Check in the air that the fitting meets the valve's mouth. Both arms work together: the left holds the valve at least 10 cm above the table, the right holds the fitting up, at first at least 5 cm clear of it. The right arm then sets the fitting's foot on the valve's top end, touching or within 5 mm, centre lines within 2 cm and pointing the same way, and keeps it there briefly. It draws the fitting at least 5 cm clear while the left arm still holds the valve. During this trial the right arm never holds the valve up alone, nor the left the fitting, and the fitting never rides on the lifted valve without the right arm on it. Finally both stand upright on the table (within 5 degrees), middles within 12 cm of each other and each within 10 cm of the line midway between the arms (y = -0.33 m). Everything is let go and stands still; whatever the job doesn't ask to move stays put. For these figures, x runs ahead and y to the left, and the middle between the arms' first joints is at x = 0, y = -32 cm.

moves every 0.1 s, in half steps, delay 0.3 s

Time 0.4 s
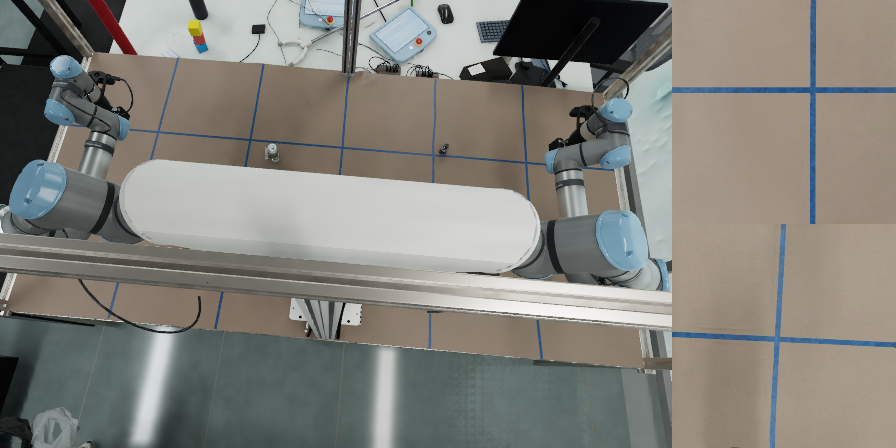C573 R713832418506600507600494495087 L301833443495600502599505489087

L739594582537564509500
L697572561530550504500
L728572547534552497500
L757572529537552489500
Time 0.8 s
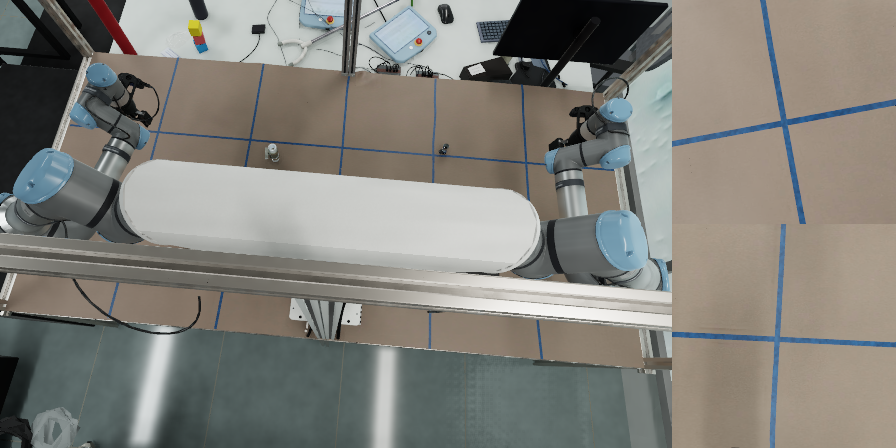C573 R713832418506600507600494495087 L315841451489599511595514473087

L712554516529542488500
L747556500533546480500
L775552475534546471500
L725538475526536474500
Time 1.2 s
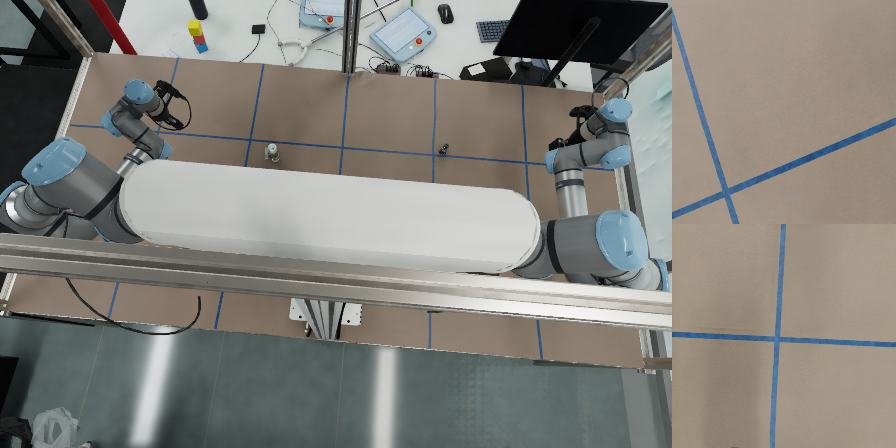C573 R713832418506600507600494495087 L345852458493595529585521452087

L751534451528538466500
L761524428525536458500
L710516436519530464500
L720508417519528458500
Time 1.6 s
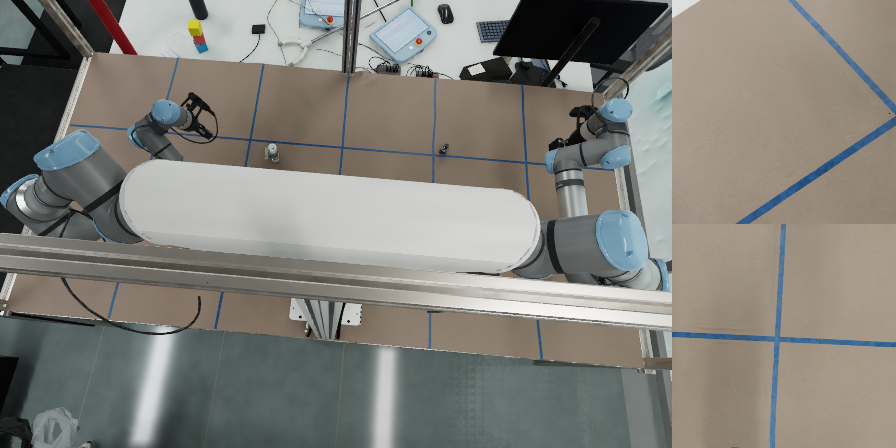C573 R713832418506600507600494495087 L370858458505592540578521441087

L717500403515526455500
L714492392512526451500
L700486387510524451500
L667482397507518455500
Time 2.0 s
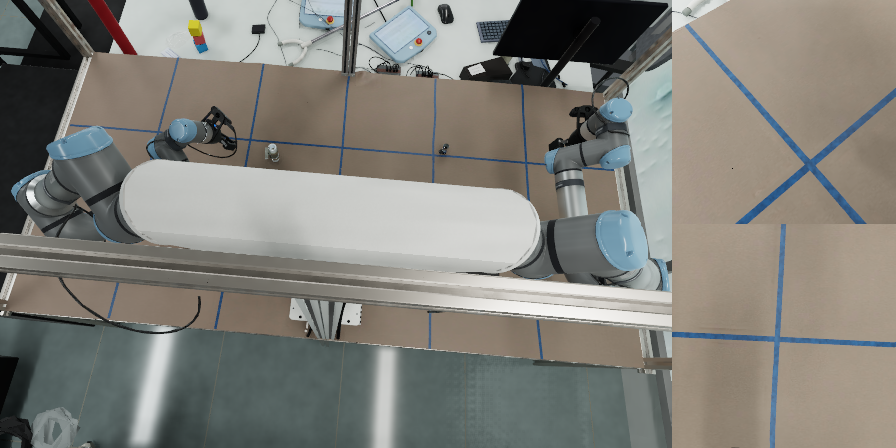C573 R713832418506600507600494495087 L401862449527584547572515432087

L624482420505514465500
L580486446502508478500
L548490468501504486500
L527492484501502492500
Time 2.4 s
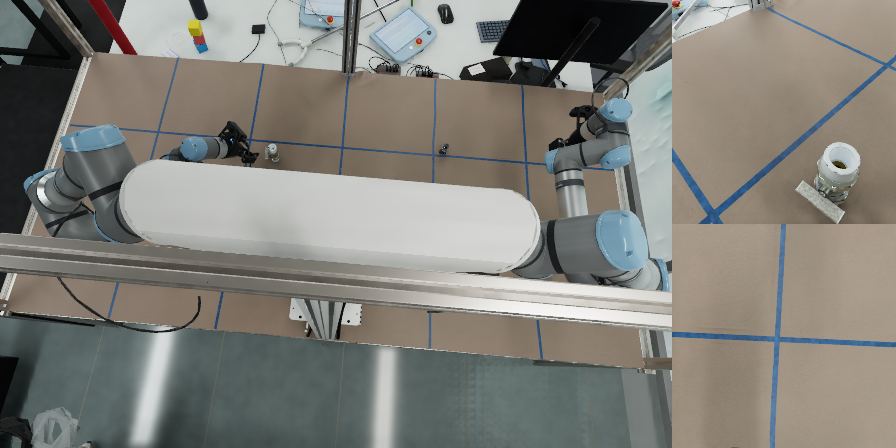C573 R713832418506600507600494495087 L424861437547575547567505426087

L516494493
L510494497
L506496500
L504496500
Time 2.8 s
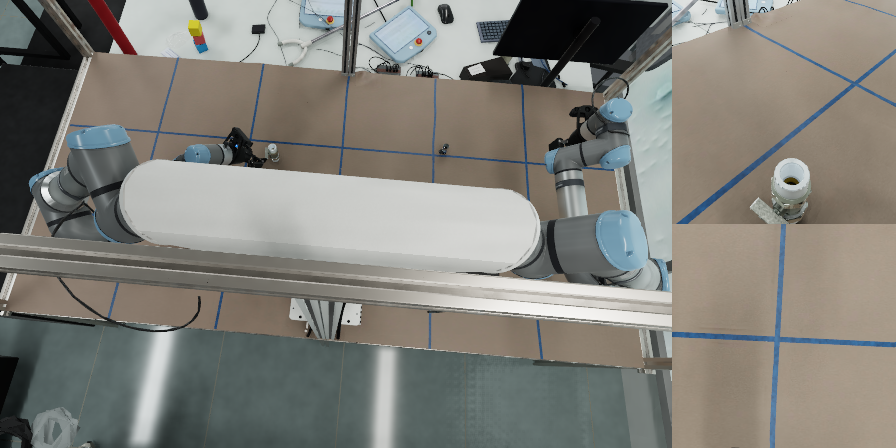C573 R713832418506600507600494495087 L431860432553571546565501424087

L504498500
hold
hold
hold
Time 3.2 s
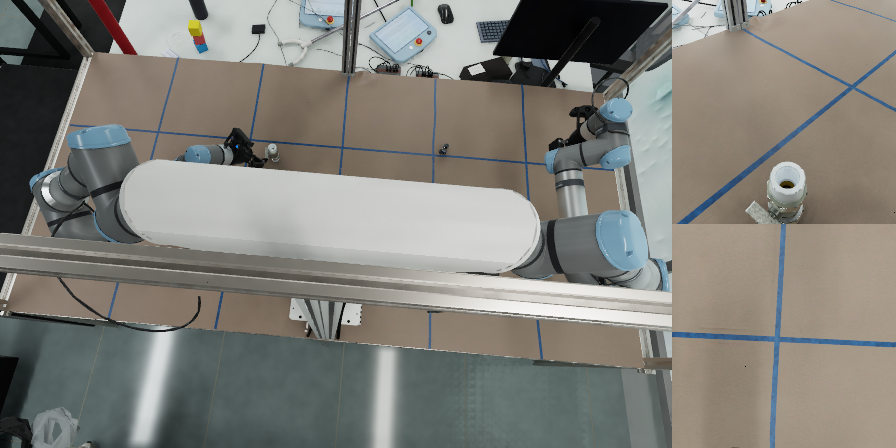C573 R713832418506600507600494495087 L432860432554571546565500424087

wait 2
R498500502
R491504509500504500500
R477508520500508500500
R462514533500514500500
R445520546500520500500
R428526558500526502500
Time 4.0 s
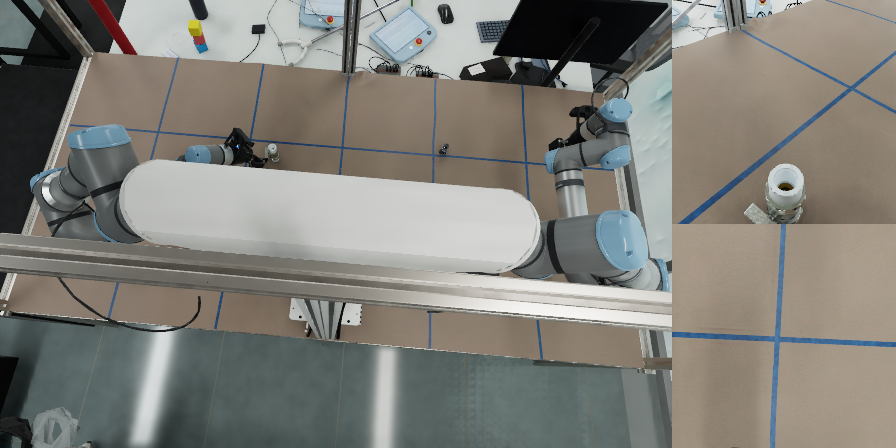C573 R712832418506600507600494495087 L432860432554570546565500424087

R411534567500530502500
R393540574500536502500
R378546579500540502500
R362552583500544502500
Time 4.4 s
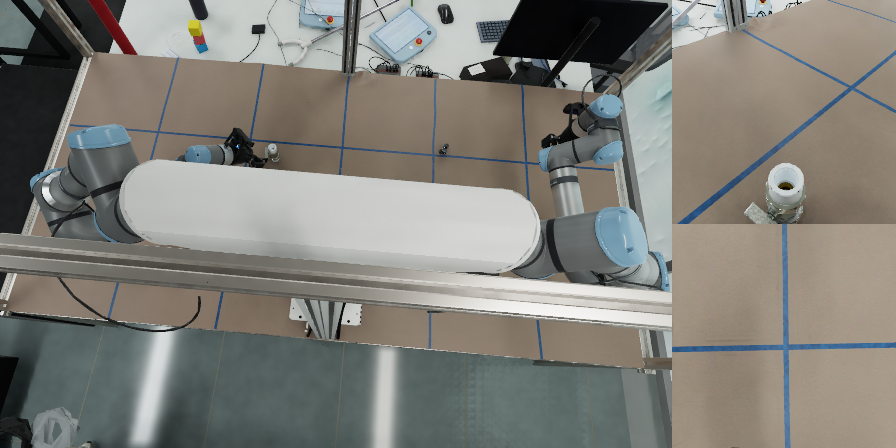C573 R706834423507600506599494487087 L432860432554570546565500424087

R346558582500546504500
R332564581500548504500
R321568576500550504500
R311570568500552506500
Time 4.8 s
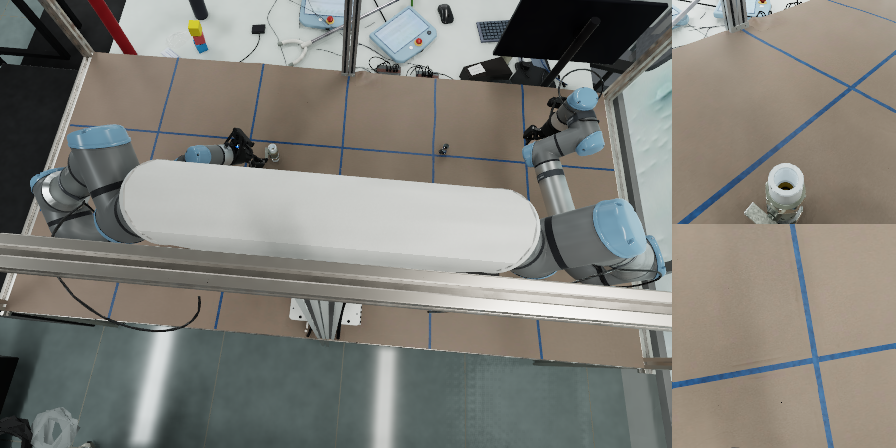C573 R693839432507600505596495472087 L432860432554570546565500424087

R304572561500552506500
R301572551498552506500
R301572543498550506500
R302570533498548506500
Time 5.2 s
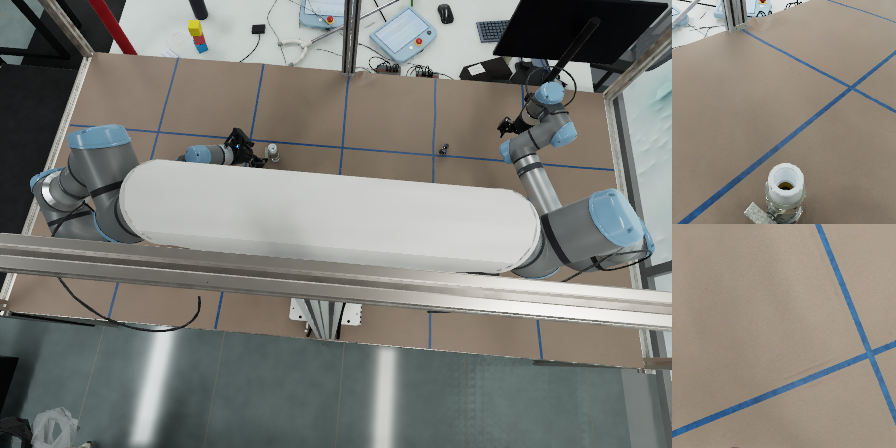C573 R672847442506600504588497453087 L432860432554570546565500424087

R309566524498546506500
R319562516498544506500
R332556509498540506500
R350550503498536506500
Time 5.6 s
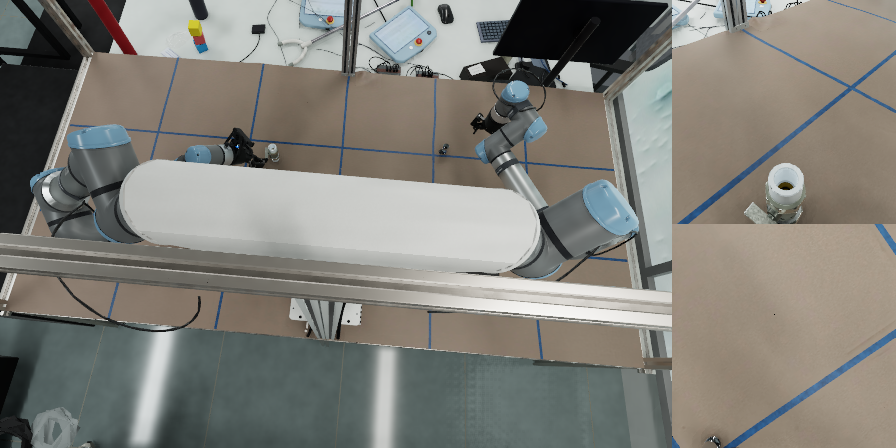C573 R648856447504600502576499435087 L432860432554570546565500424087

R372542500498530504500
R396534498498524504500
R424524498498518502500
R450514498498512502500
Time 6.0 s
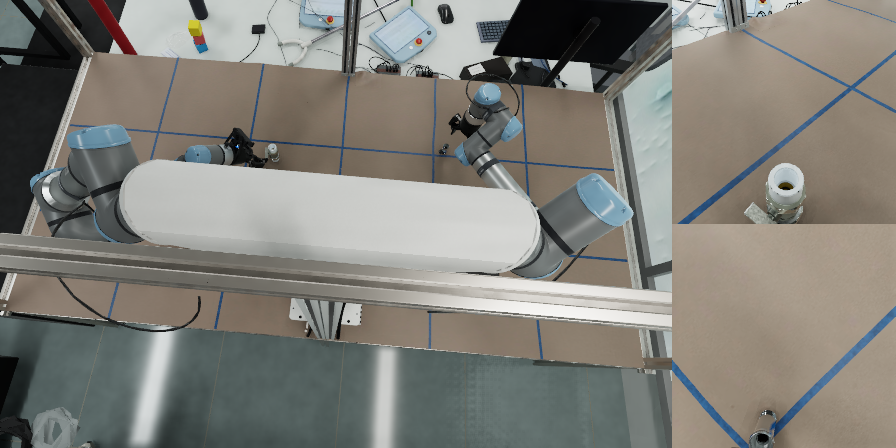C573 R630862448502600501565500424087 L432860432554570546565500424087

R472508500500506502500
R484504499
R492502501
R496500500
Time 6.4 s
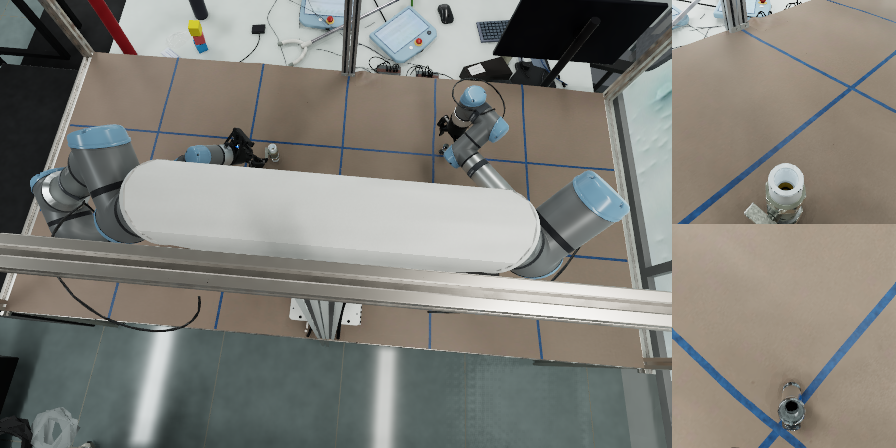C573 R618866448500600500557500418087 L432860432554570546565500424087

hold
hold
hold
R502506504 L506504504504492498500
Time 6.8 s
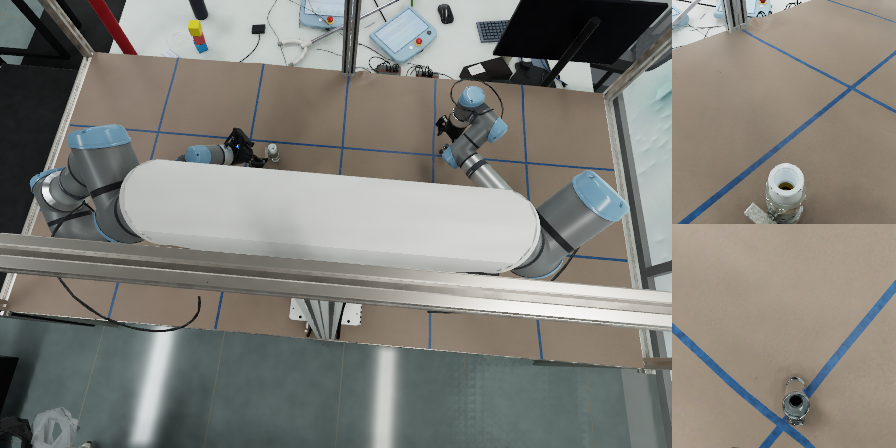C573 R617866448500600500556500417087 L432860432554570546565500424087

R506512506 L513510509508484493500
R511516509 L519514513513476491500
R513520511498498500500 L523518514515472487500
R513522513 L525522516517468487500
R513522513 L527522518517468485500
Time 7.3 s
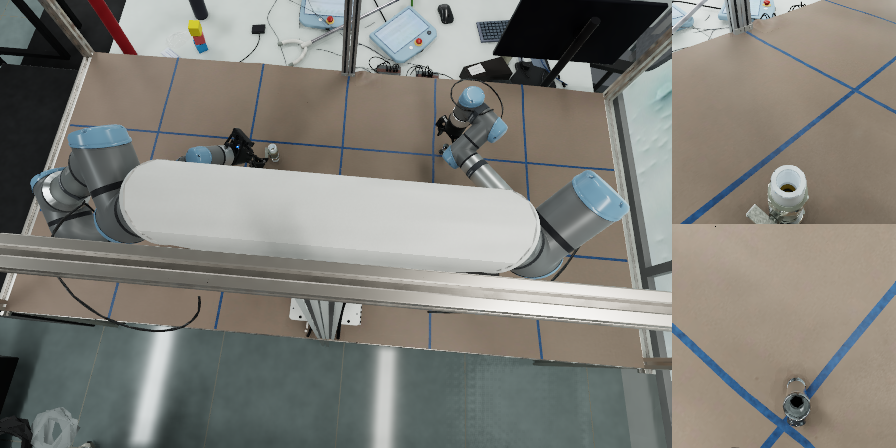C573 R617867448500600500557501418087 L433860432553569549567501426087

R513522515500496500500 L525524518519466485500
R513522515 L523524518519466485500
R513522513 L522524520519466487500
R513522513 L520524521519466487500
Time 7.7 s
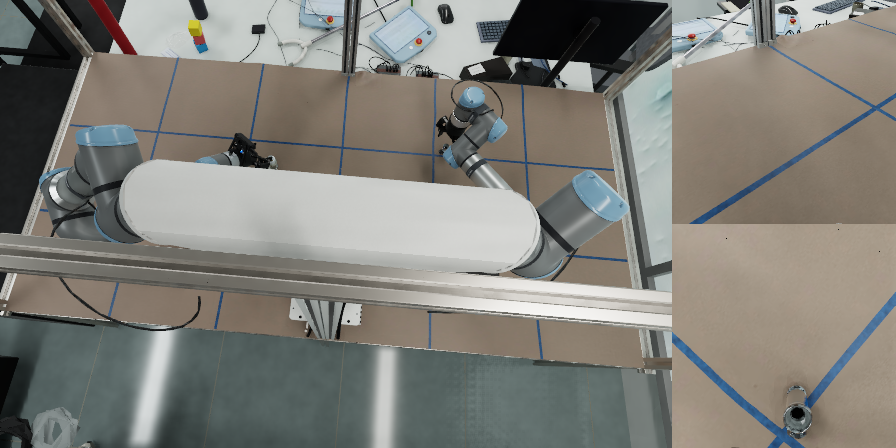C573 R618870450500600500557500418087 L435862434550563560576502435087

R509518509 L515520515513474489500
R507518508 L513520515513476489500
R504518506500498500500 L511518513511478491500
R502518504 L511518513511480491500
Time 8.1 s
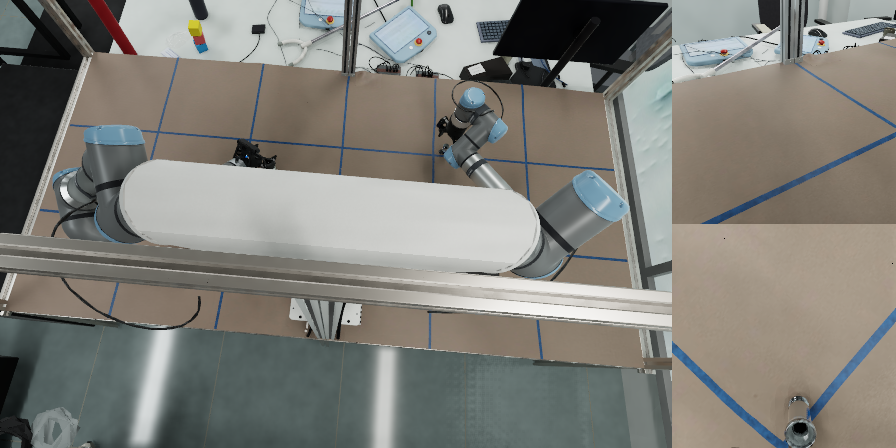C573 R620872451500600500558500418087 L438865437544555571584502446087

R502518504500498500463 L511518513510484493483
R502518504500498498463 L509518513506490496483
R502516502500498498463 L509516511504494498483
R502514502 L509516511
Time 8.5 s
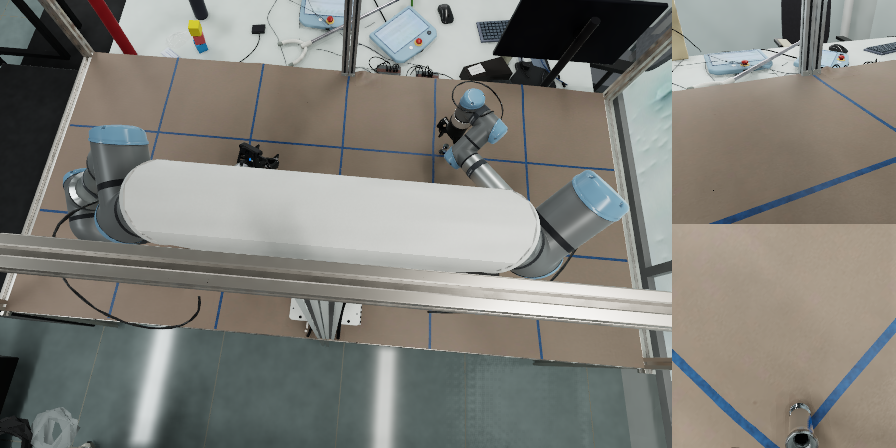C573 R621875452499600500558500419087 L439867439539549578589501455087

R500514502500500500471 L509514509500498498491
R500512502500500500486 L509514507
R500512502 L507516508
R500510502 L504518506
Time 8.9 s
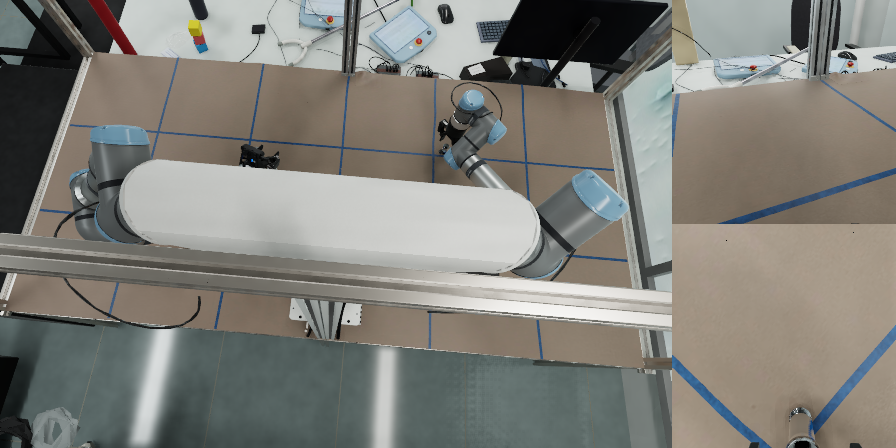C573 R621877452500600500559500419057 L440868441537547580591500458070

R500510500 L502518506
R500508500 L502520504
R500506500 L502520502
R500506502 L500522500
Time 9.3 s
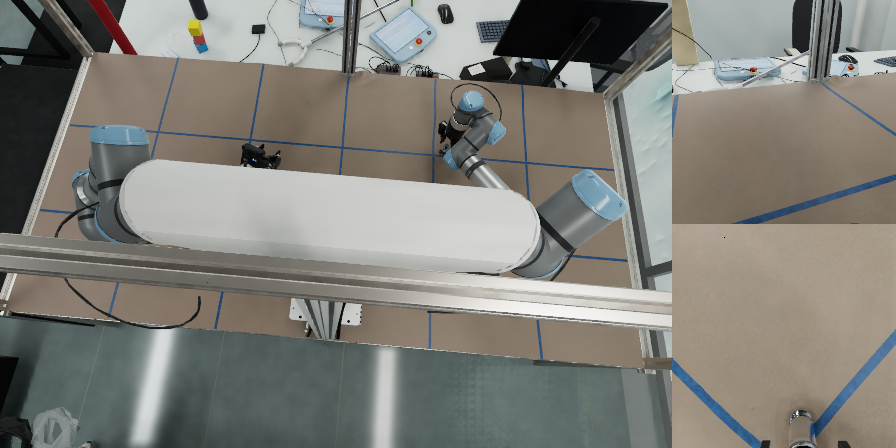C573 R621878452500600500559500419049 L441869442537546581591499459070

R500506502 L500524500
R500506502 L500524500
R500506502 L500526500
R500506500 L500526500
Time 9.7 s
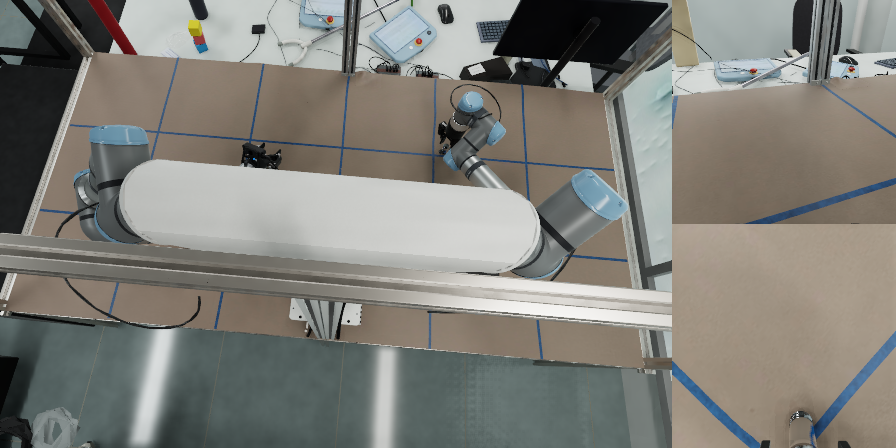C573 R621879452500600500559500419049 L441869443537545581591499459070

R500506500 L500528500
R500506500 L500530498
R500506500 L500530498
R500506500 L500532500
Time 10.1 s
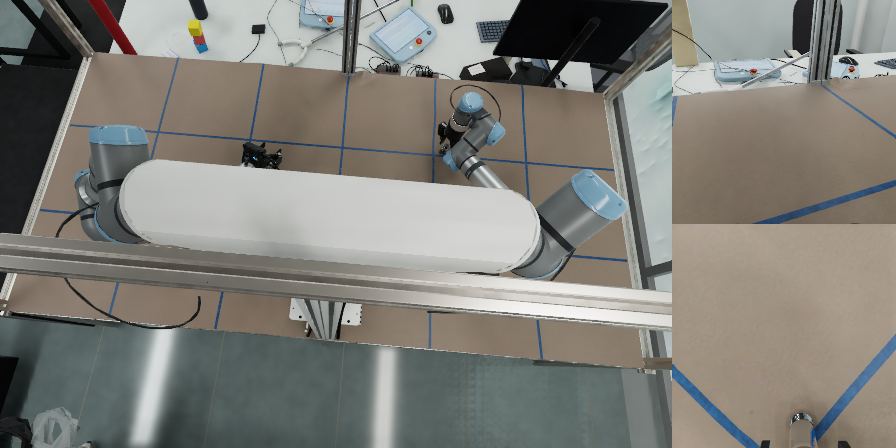C573 R621880452500600500559500419050 L441869444537545581591499459070

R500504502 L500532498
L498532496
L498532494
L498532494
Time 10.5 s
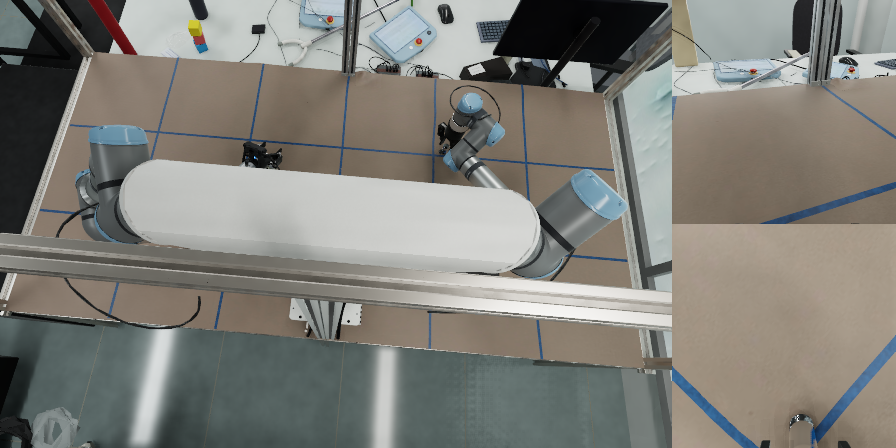C573 R621881452500600500559500419050 L442869444537545581591498459070

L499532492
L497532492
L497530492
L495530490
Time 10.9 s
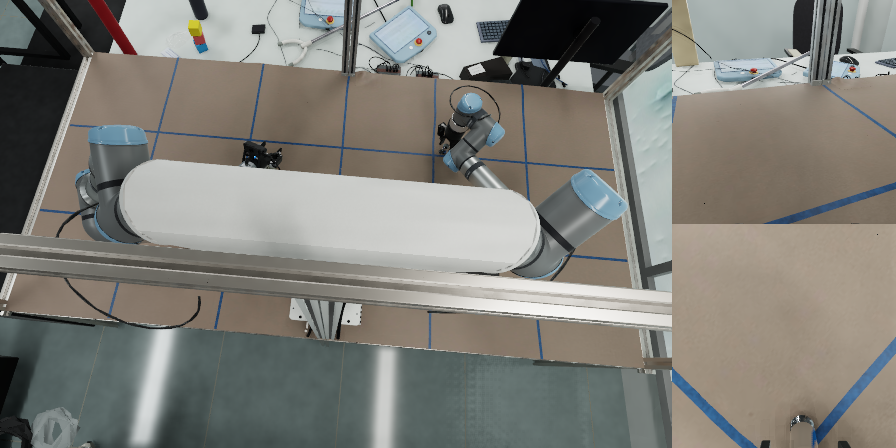C573 R621881452500600500559500419050 L442869445537546581591499459070

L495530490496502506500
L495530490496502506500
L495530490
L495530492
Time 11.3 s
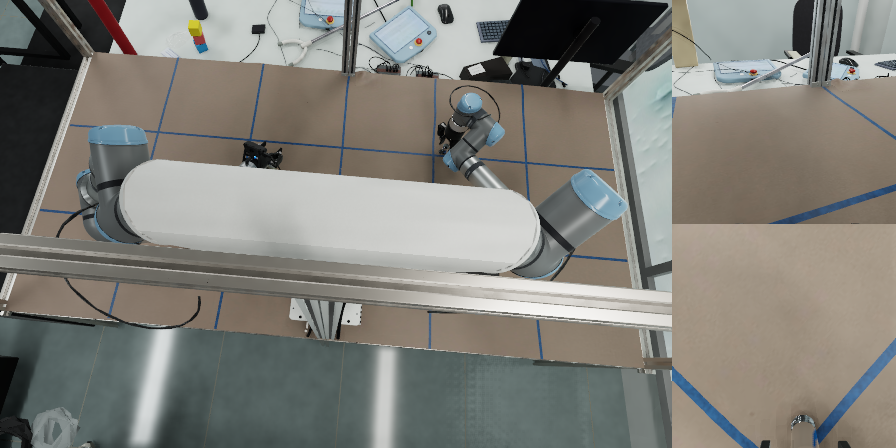C573 R621881452500600500559500419050 L442869445537545581591498459070

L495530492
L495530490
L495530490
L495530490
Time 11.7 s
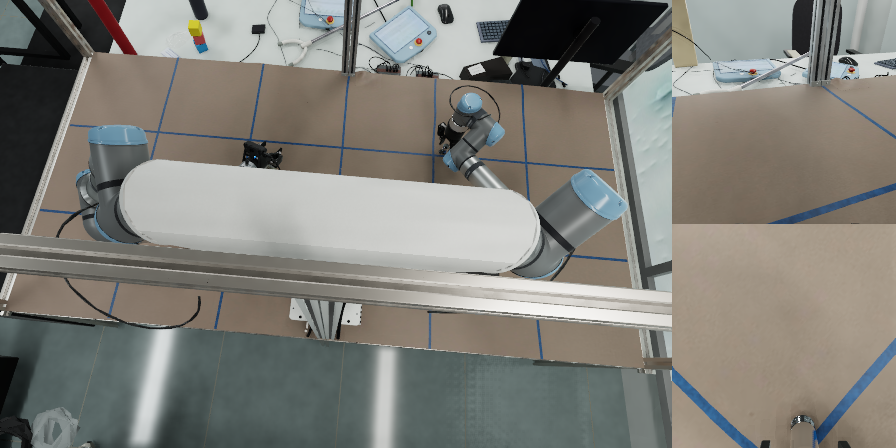C573 R621881452500600500559500419050 L442869445538545581591499459070

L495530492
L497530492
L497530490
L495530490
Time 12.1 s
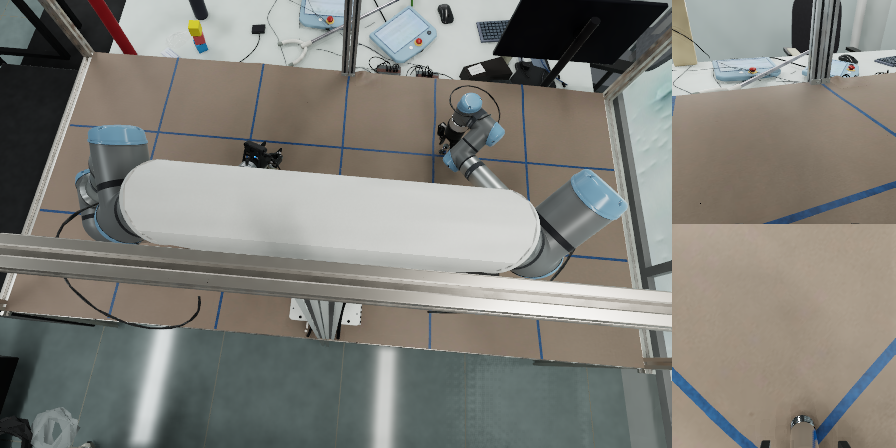C573 R621881452500600500559500419050 L442869445537546581591499458071

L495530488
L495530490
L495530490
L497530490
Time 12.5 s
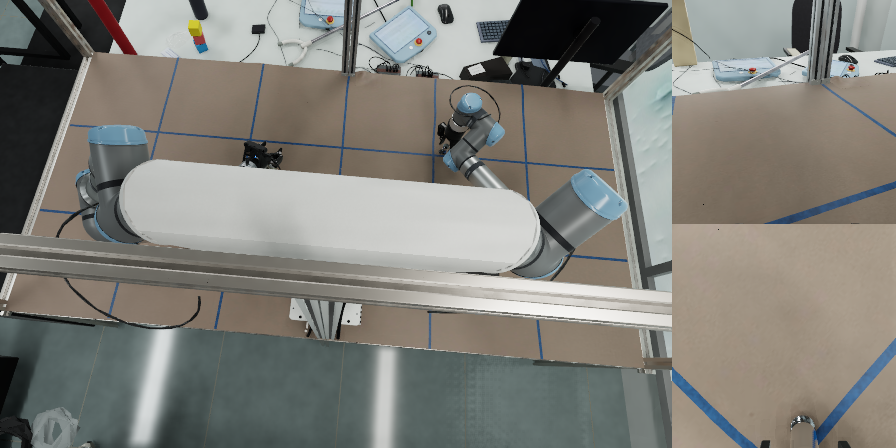C573 R621881452500600500559500419050 L442869445537546581591499458071

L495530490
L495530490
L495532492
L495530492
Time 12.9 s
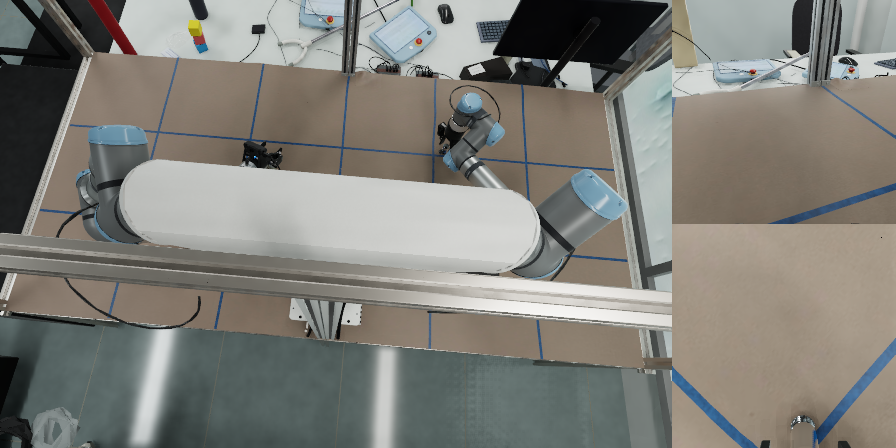C573 R621881452500600500559500419050 L442869445537545581591499458071

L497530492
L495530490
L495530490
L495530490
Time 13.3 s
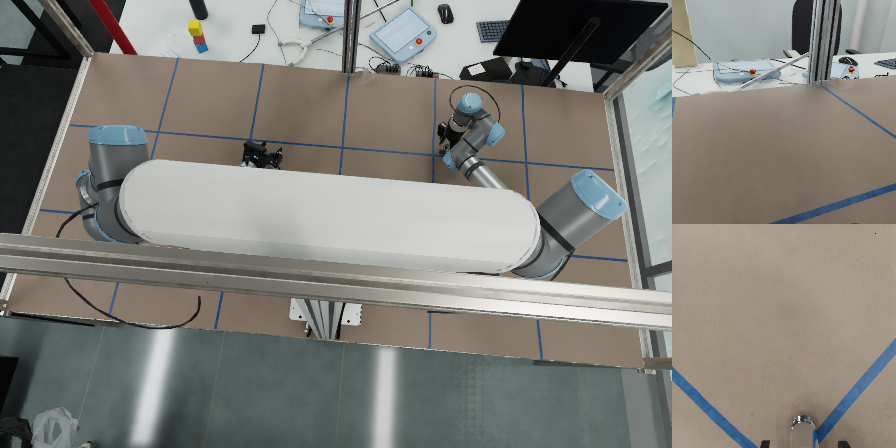C573 R621881452500600500559500419050 L442869445538545581591499458071

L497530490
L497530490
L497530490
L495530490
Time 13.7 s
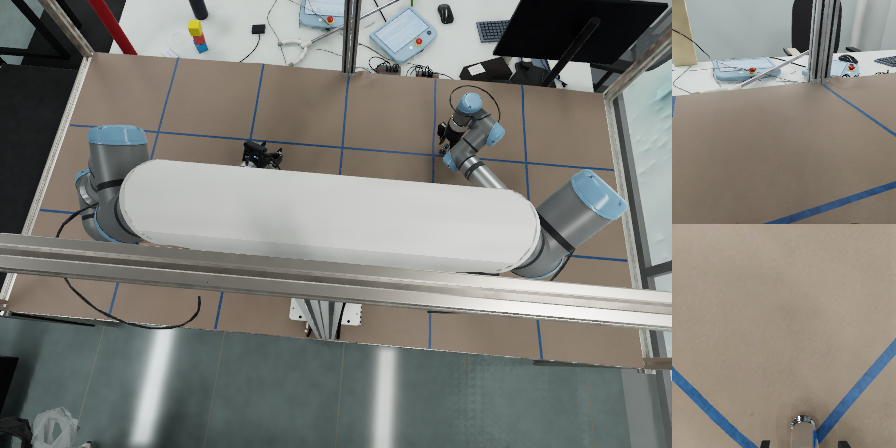C573 R621881452500600500559500419050 L442869445537546581591499458071

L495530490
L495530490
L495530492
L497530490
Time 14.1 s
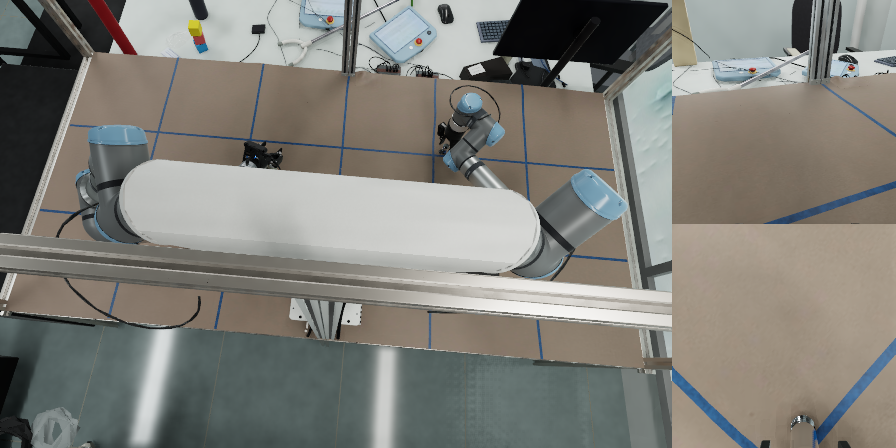C573 R621881452500600500559500419050 L442869445537546581591499458071

L495530490
L495530490
L495530490
L495530492
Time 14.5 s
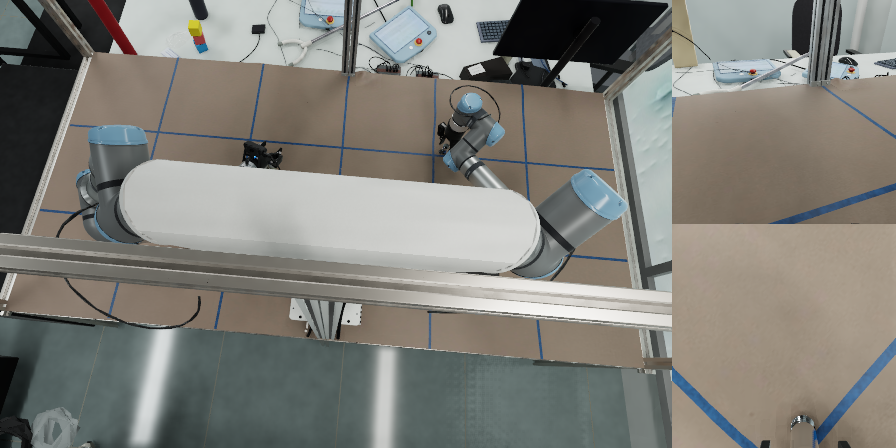C573 R621881452500600500559500419050 L442869445537546581591499458071

L497530490
L497530490
L497530490
L495530490
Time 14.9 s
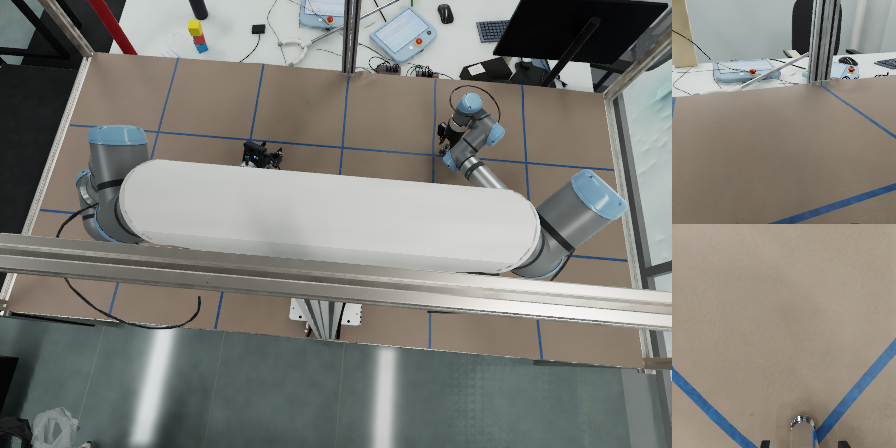C573 R621881452500600500559500419050 L442869445538545581591499458071

L495530492
L495530492
L495530490
L495530490
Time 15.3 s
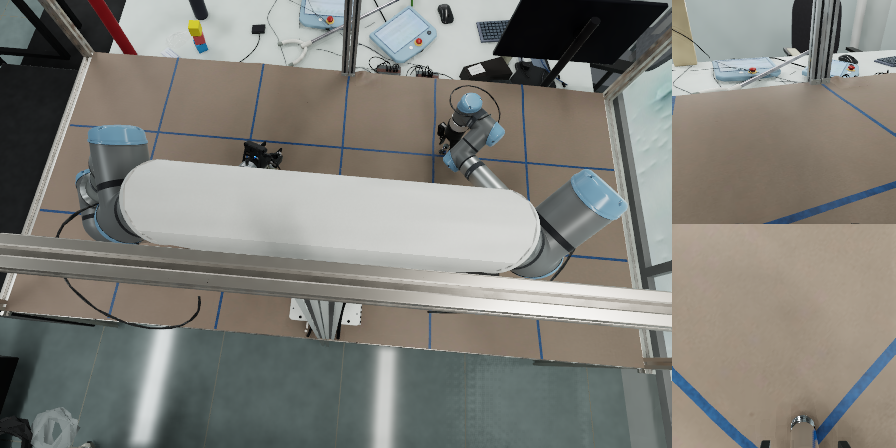C573 R621881452500600500559500419050 L442869445537546581591499458071

L495530488
L495530490
L497530490
L497530490
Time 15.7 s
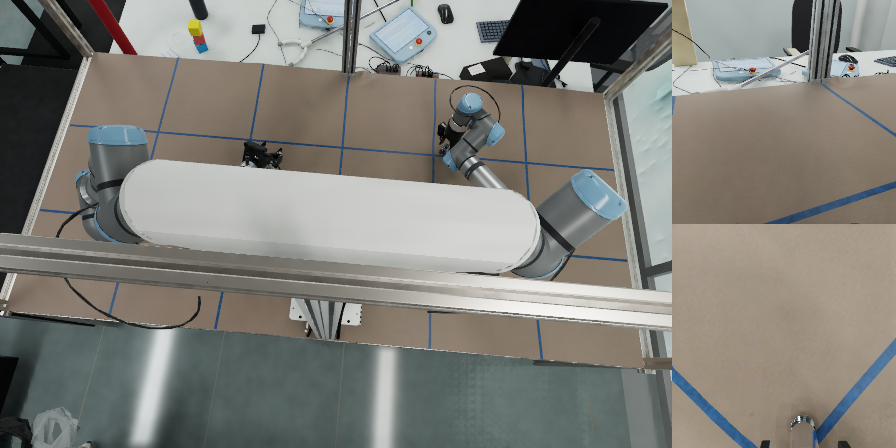C573 R621881452500600500559500419050 L442869445537546581591499458071

L497530490
L497530490
L495530492
L495530492
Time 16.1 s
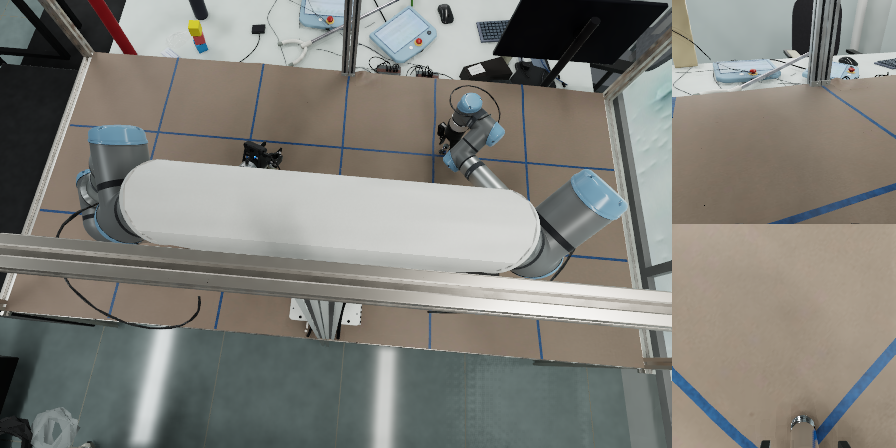C573 R621881452500600500559500419050 L442869445537546581591499458071

L495530490
L495530490
L495530490
L495530490
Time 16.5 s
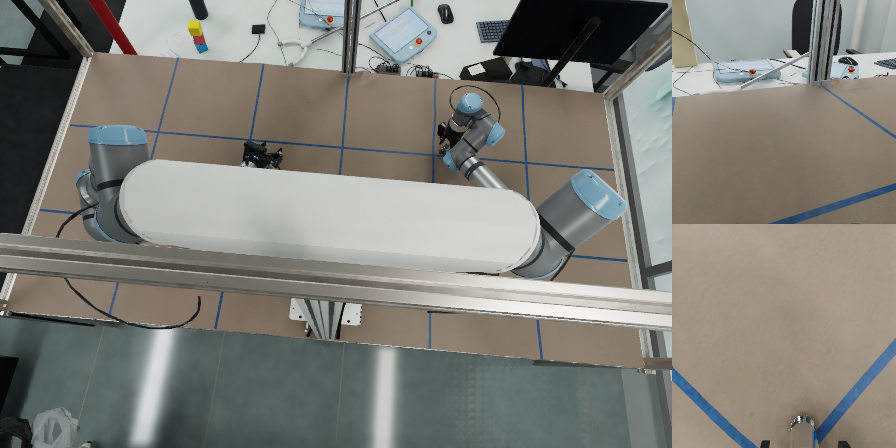C573 R621881452500600500559500419050 L442869445538545581591499458071

L495530492
L497530490
L497530490
L495530490
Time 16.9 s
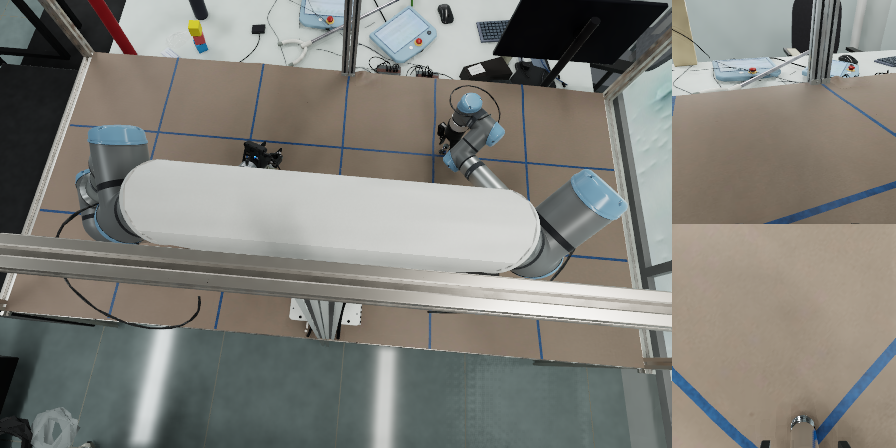C573 R621881452500600500559500419050 L442869445537546581591499458071

L495530490
L495530490
L495530492
L497530490
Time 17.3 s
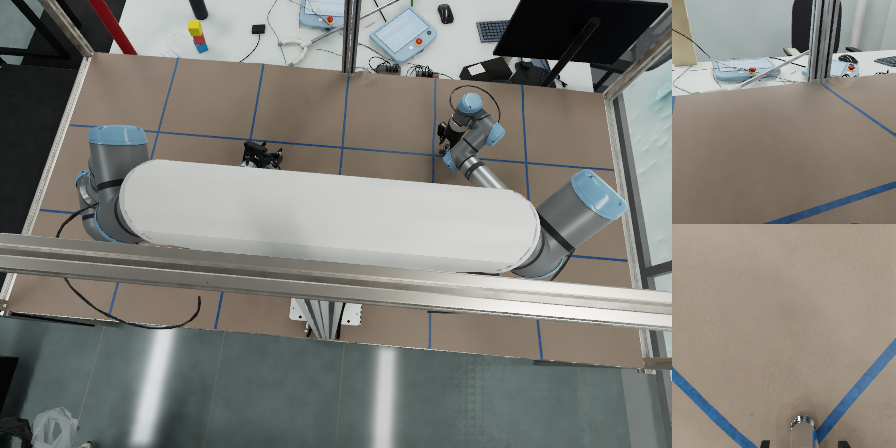C573 R621881452500600500559500419050 L442869445537546581591499458071

L495530490
L495530490
L495530490
L495530490
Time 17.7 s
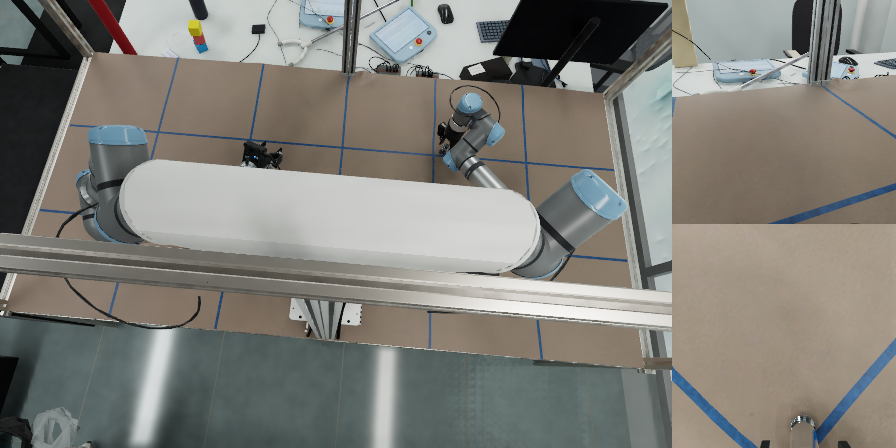C573 R621881452500600500559500419050 L442869445537546581591499458071

L497530490
L497530490
L497530490
L495530490
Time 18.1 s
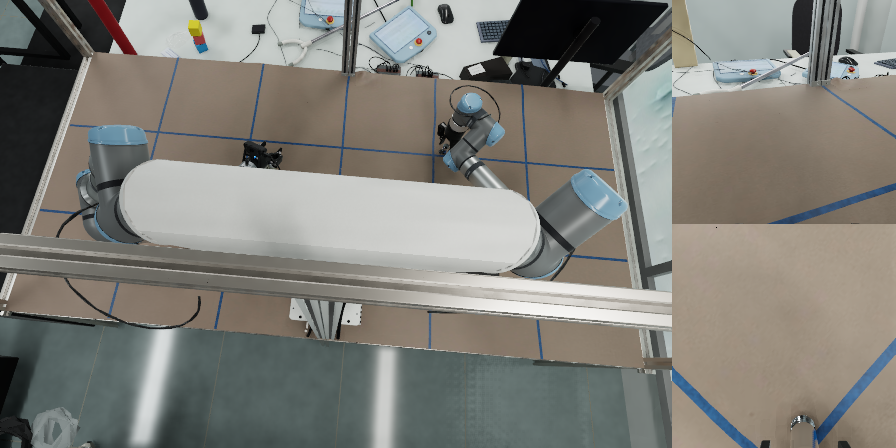C573 R621881452500600500559500419050 L442869445538545581591499458071

L495530492
L497530492
L495530490
L495530490
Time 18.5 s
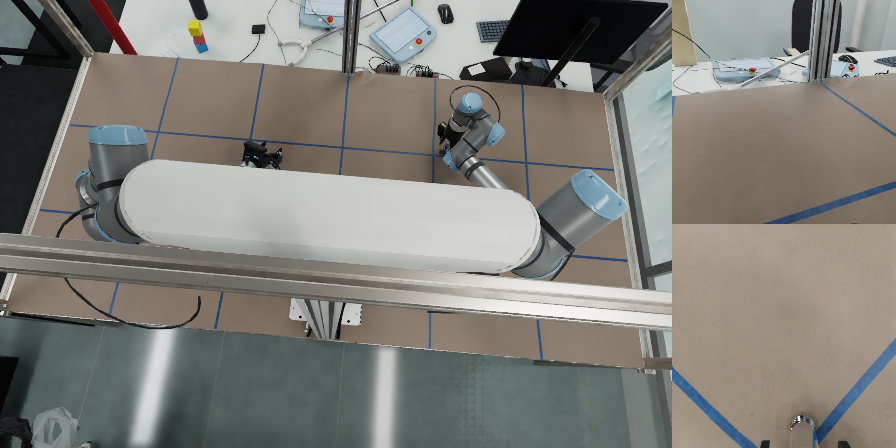C573 R621881452500600500559500419050 L442869445537546581591499458071

L495530490
L495530490
L498518494
L500506498498500502500
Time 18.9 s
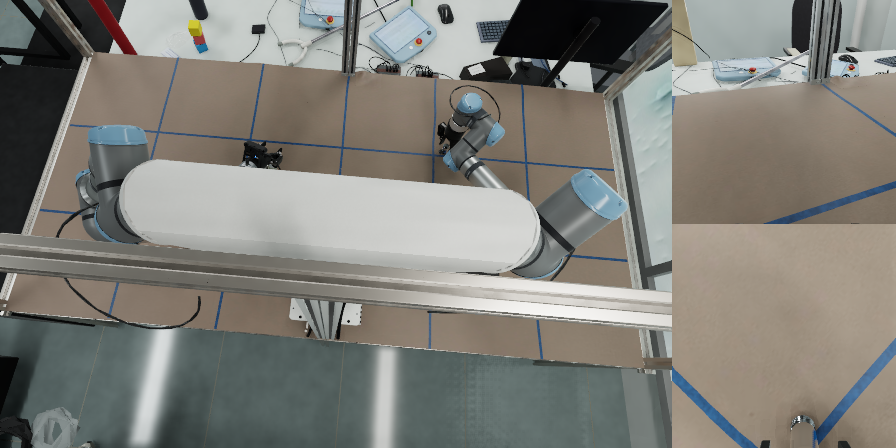C573 R621881452500600500559500419050 L442869445537546581591499458071

L500500498
L500494498
L498488498
L500480498
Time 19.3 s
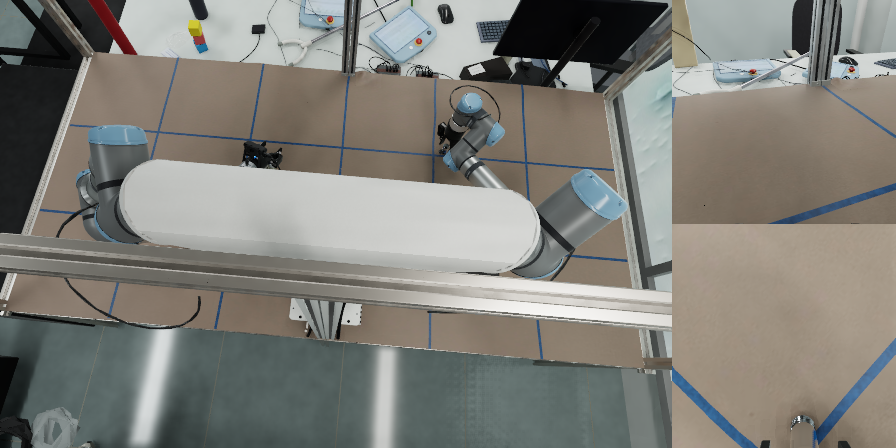C573 R621881452500600500559500419050 L442869445537545581591499458071

L500470500
L502462500
L502460500
L502458500
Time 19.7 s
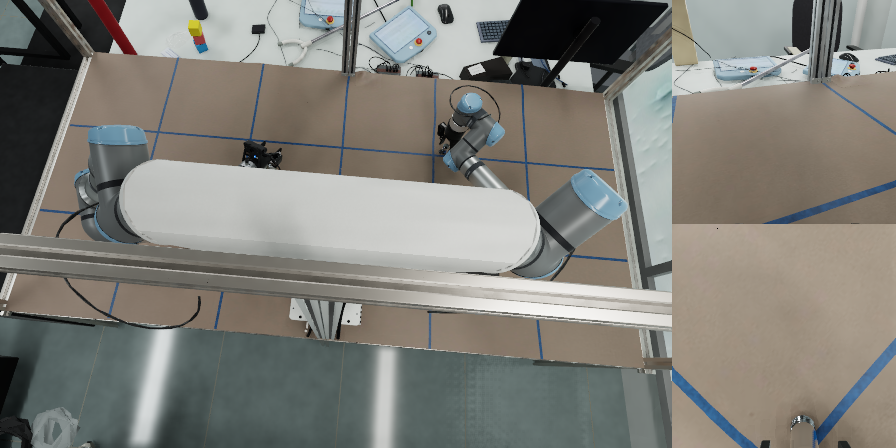C573 R621881452500600500559500419050 L442868445537547580591500458070

L502458500
L502458500
L502458500
L502468500
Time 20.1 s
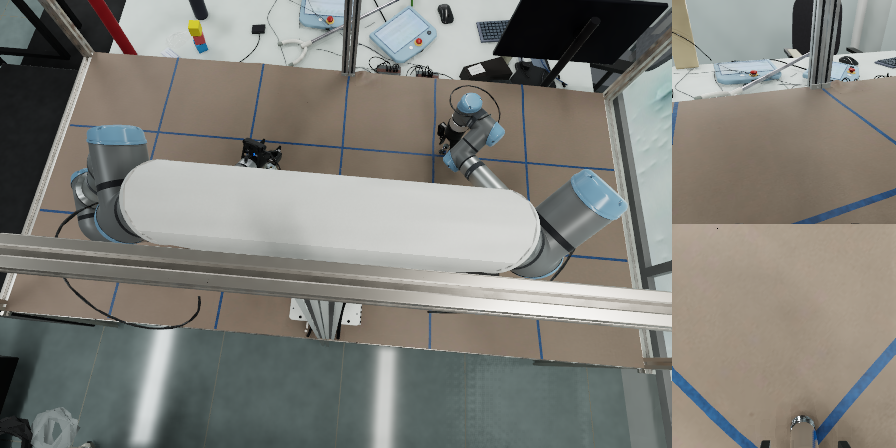C573 R621881452500600500559500419050 L442865445537547580591500458070

L502478500
L502486500
L502492500
L502496500
